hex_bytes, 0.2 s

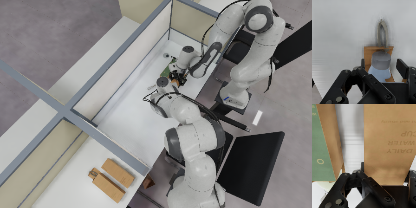R 154 1128 604, -13 97 -20, 82 0 -57, 67. L 76 1117 491, 12 98 16, -82 0 57, 66. Camera 1166, 0 93 36, 100 0 0

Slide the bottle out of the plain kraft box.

7FC7F87FD8097FB7F63B881B7FD877800800800404
